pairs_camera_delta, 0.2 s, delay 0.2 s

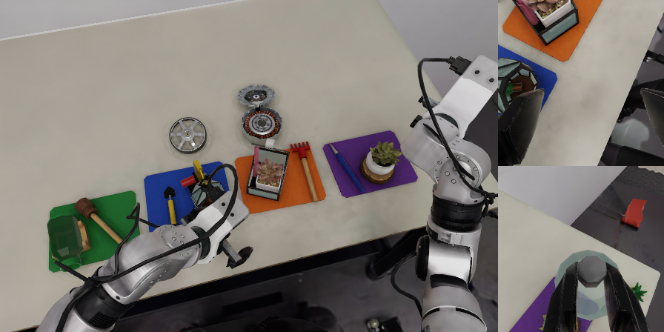R 351 -96 607, 62 -39 69, 73 60 -32, 22. L -29 115 629, 46 1 89, 64 69 -34, 82. Camera 712, 0 -48 -88

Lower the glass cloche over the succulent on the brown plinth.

R: position x=-50 y=+0 z=+18 rotation rx=-3.7 ry=-1.7 rz=+0.1 grip=-22 | L: rotation rx=-0.1 ry=+0.1 rz=+0.0 grip=+1
